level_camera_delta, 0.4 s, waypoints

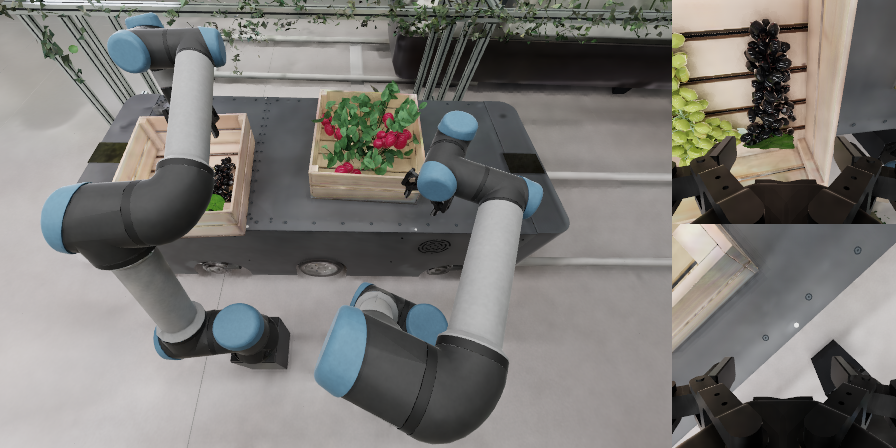R 264 690 481, -1 100 0, 72 0 -69, 85. L -392 612 661, 19 93 -31, 98 -20 2, 85. Camera 832, 2 86 51, 100 -2 0

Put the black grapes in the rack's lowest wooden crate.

R500500500 L506624479496495507500
